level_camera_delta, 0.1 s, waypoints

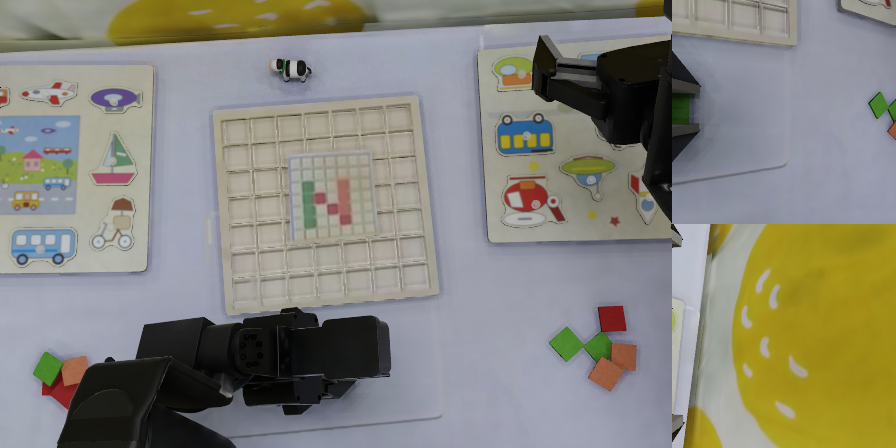R 221 621 311, -14 59 80, 98 -1 18, 107. L 1 816 52, 50 87 3, 5 0 -100, 24. Camera 837, 0 97 23, 100 0 0

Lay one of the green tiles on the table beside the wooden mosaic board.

L500498500500500499511
